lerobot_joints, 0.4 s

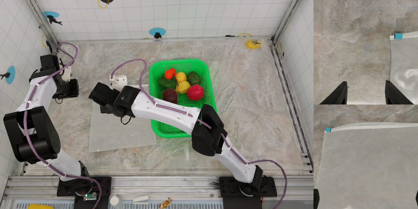R joints 66 132 126 -56 27 53, 292 169 160, 60 19 -78, 15 -98 -13, 96. L joints 13 93 67 -42 5 6, 363 383 115, 39 1 -92, 13 -99 4, 34. Camera -177 -10 947, 50 4 -87, 1 -100 -4
{"right_j1.pos": 66.4, "right_j2.pos": 132.0, "right_j3.pos": 125.5, "right_j4.pos": -55.7, "right_j5.pos": 27.2, "right_j6.pos": 53.2, "right_grip.pos": 100, "left_j1.pos": 13.2, "left_j2.pos": 92.5, "left_j3.pos": 66.7, "left_j4.pos": -41.6, "left_j5.pos": 4.6, "left_j6.pos": 5.8, "left_grip.pos": 35}

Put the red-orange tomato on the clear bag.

{"right_j1.pos": 66.3, "right_j2.pos": 132.6, "right_j3.pos": 125.9, "right_j4.pos": -56.4, "right_j5.pos": 26.9, "right_j6.pos": 53.2, "right_grip.pos": 100, "left_j1.pos": 13.0, "left_j2.pos": 89.5, "left_j3.pos": 68.4, "left_j4.pos": -42.3, "left_j5.pos": 0.2, "left_j6.pos": 0.8, "left_grip.pos": 35}
